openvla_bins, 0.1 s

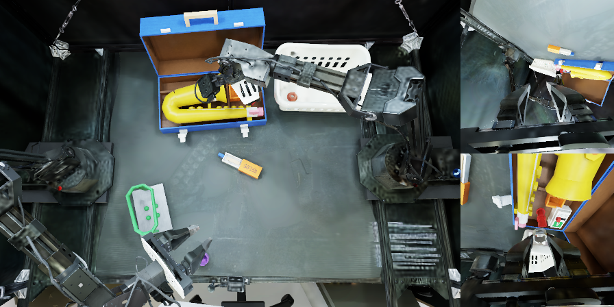R 61 -185 799, 27 12 96, -32 -92 21, 27. L -64 182 627, 72 -42 55, -69 -47 54, 36. Camera 860, -2 -22 -98

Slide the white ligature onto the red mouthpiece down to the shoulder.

128 128 128 128 128 128 0 128 128 128 128 128 128 155
